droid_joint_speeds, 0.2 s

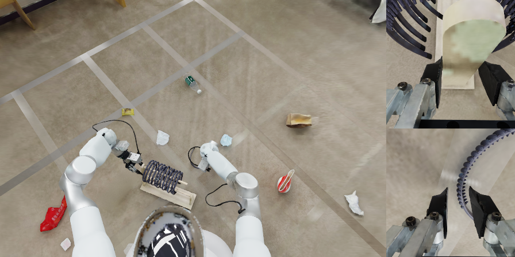R joints -4 82 -64 30 -41 21 -47, 571 -147 14, 13 -7 -99, 49 87 0, 23. L joints -14 -60 101 -35 -62 -34 74, 456 232 164, -33 -56 -76, -93 34 16, 38. Camera 57 -30 1510, 45 0 -89, 3 -100 2

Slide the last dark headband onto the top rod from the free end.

[0.00, 0.00, 0.00, 0.01, 0.00, -0.02, -0.01, 1.00, 0.00, 0.00, 0.00, 0.00, 0.00, 0.00, 0.00, 1.00]
